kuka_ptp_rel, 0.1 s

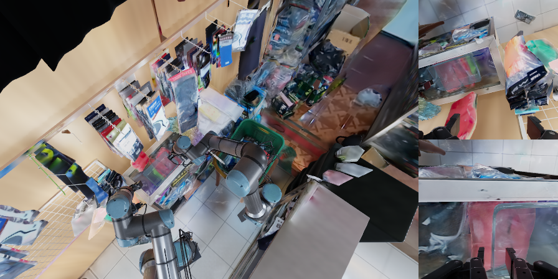R joints 110 -67 106 -149 -82 3, 558 76 105, 27 24 -93, -34 93 14, 32. L joints 73 -126 112 -104 -83 -15, 376 364 426, 48 -2 -88, 1 100 -1, 88. Camera -45 150 1501, 37 -22 -90, -52 -86 0

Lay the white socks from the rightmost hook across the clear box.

R: PTP_REL {A1 -0.38, A2 -1.60, A3 1.05, A4 0.45, A5 -0.53, A6 -0.60}
